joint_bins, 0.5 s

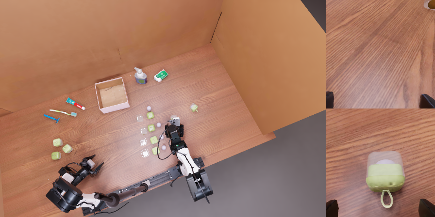R joints 1 59 15 -1 14 13, 269 -289 80, 69 -24 -69, -32 -95 0, 65. L joints 33 104 32 -31 65 103, 240 224 51, 42 -81 -41, -89 -47 1, 70. Camera 3 -113 1429, 28 -11 -95, -37 -93 0

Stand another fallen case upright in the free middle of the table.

127 129 128 129 128 128 183 128 128 128 128 128 128 197
